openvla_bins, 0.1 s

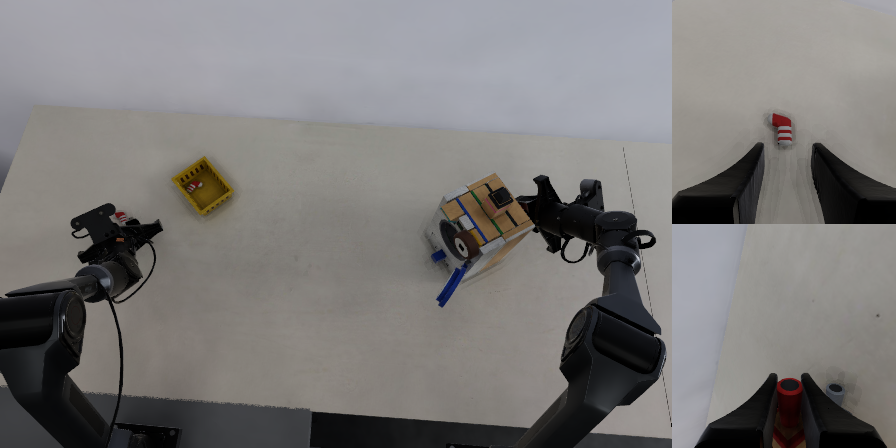R 385 -39 979, -34 -31 89, 34 84 42, 17. L -450 6 1007, -33 -39 86, 90 -39 17, 35. Camera 966, 0 -39 -92

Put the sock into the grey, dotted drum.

128 128 128 128 128 128 0 126 127 130 128 128 128 91
